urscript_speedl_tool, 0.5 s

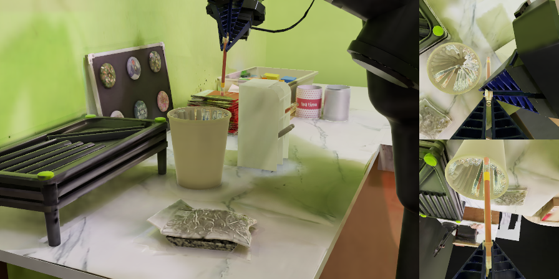R 32 106 1039, -28 78 -57, 95 14 -28, 8. L 33 76 1031, -1 96 28, 80 -16 58, 8. Camera 383, 0 28 96, 100 -1 0

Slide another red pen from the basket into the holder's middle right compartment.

speedl(in_tool([0.002, 0.001, 0.000, 0.00, 0.00, 0.00]), a=5) # right
rq_move(255) # right
speedl(in_tool([0.001, 0.000, 0.000, 0.00, 0.00, 0.00]), a=5) # left
rq_move(198) # left
